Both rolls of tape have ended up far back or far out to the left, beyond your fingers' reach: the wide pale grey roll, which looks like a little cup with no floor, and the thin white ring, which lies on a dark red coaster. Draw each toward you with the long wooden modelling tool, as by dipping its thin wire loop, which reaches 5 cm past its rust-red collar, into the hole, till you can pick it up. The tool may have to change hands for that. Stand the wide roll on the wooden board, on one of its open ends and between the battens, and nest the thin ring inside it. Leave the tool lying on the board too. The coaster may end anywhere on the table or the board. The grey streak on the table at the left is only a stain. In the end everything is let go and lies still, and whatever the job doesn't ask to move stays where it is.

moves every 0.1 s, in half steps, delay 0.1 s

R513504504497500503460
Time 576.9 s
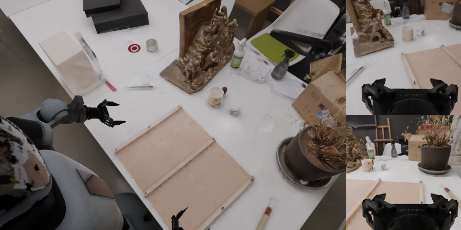C559 R525720273563530571575502433102e421664159 L440715385575556536541503409102e324668290

R524508509493500504460
R557508524486498509460e568560492
R580512534481496515468e598592501
R598504542479494513480
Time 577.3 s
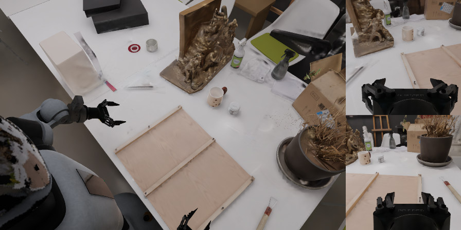C559 R534725276559544568575502434053e432674161 L440715385575556536541503409102e324668290

R602506543479496513490
R608510543478496512500
R609514542476498513500e777506477
R606516539475498515500e841412452
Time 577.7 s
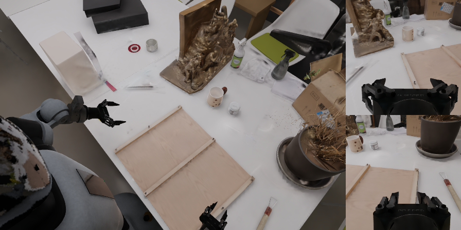C559 R553727286551559562576503435043e466687165 L440715385575556536541503409102e324668290

R607534529467494518500e833372484
R619540510464494518500e782362524
R630534493465498514500e719364547
R618528479469500509500
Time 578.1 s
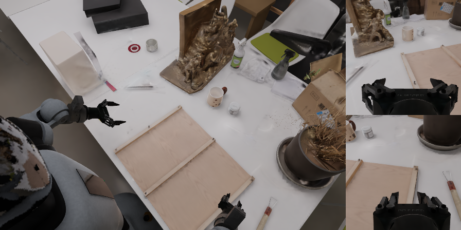C559 R573735291537579549578502438043e517666167 L440715385575556536541503409102e324668290

R600526478473498511500
R587532466476498513500e589392548
R586536449476500513500e575390549
R586534435476500511500
